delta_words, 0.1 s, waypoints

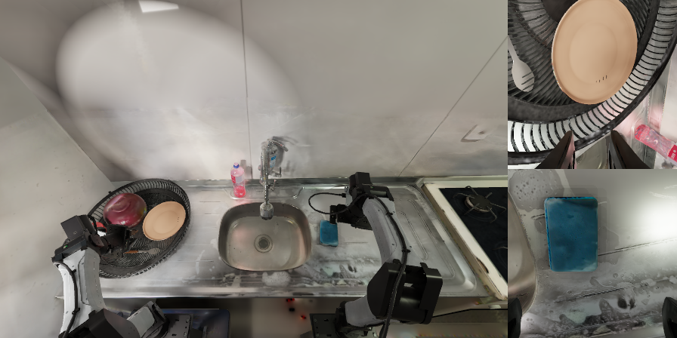R 320 727 361, 4 99 15, 98 -1 -21, 93. L -462 707 315, 9 80 59, 12 -60 79, 25. Camera 1013, -3 75 66, 100 3 0

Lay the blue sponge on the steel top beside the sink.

done
